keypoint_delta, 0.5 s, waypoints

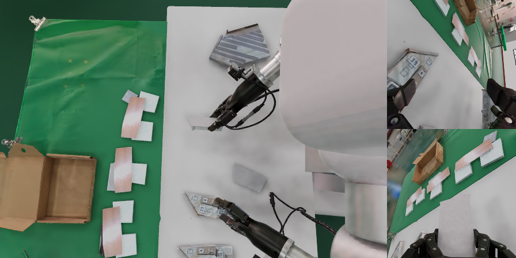R 69 884 182, -64 59 -49, 10 70 70, 62. L 79 859 -106, -74 52 43, -23 -80 56, 103. Camera 990, 0 98 18, 100 0 0

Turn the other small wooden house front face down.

R512530502494567573481485586 L462537420522594487504496393
